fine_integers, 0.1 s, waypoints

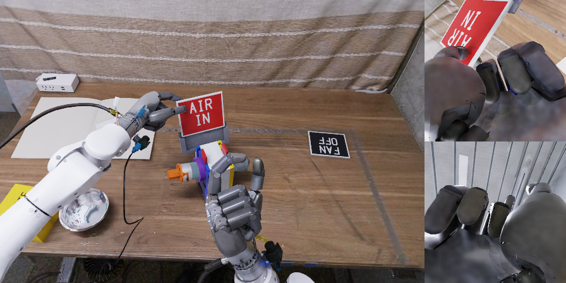R 334 -72 434, 60 -38 70, 26 -74 -62, 27, tips -14 -148 235, -10 -178 233, 4 -138 136, 28 -137 128, 36 -151 114. L 660 56 256, 20 -91 -36, 89 32 -32, 3, tips -48 161 215, -47 170 216, -24 140 124, -1 144 121, 16 150 113. Camera 27 -1 824, 66 -2 -75, -1 -100 1
33359,-7155,43375,-7317,7736,-24560,2722,-1395,-14845,23473,-986,-17845,23344,362,-13836,13606,2845,-13668,12769,3631,-15091,11401,66021,5644,25610,10224,18544,-10870,308,-4800,16070,21523,-4670,17011,21577,-2423,14025,12446,-64,14380,12103,1607,15026,11327

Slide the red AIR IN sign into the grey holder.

33370,-7148,43376,-7352,7590,-24629,3000,-1363,-14947,23430,-978,-17822,23335,358,-13840,13600,2845,-13668,12769,3631,-15091,11401,65803,5675,24598,10181,18607,-10757,0,-4803,16064,21528,-4670,17011,21577,-2423,14026,12446,-64,14380,12103,1604,15035,11319
